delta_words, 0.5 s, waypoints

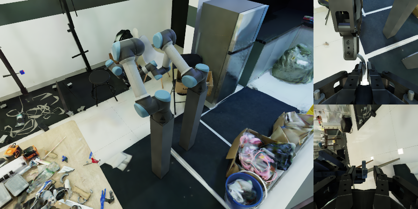R -261 1097 1490, -83 50 -26, 48 87 15, 35. L -294 1101 1454, 48 86 15, 31 0 -95, 8. Camera 1265, 0 70 72, 100 0 0

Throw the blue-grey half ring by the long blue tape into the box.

R left 2 down 2 near 1 tipaway 0 close 34 L right 0 tipaway 0 close 8
